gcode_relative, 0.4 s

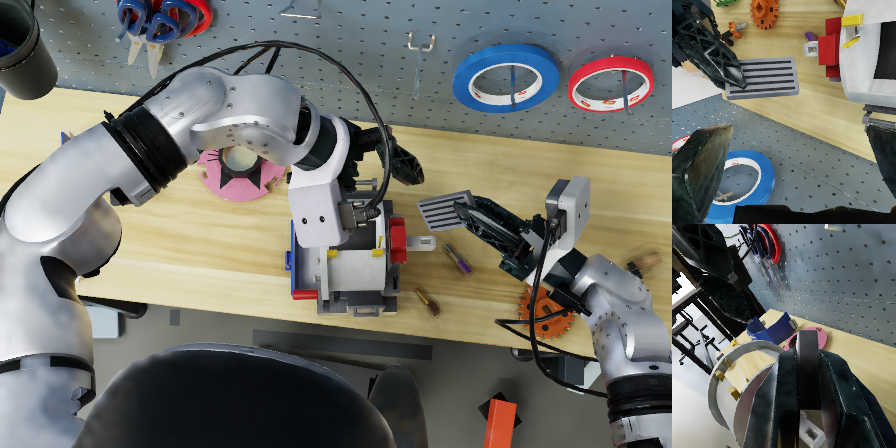R 287 -132 200, 49 87 -11, 72 -47 -51, 10. L 291 -40 231, 0 -63 -78, -4 78 -63, 79. Camera 105 -19 811, 23 3 -97, 14 -99 0

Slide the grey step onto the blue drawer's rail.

T1 G91 G1 X-2.2 Y0.9 Z3.9 A0.4 B-0.9 C1.8 S0.0
T2 G91 G1 X-6.7 Y-29.3 Z-8.0 A-5.5 B0.8 C0.6 S80.3
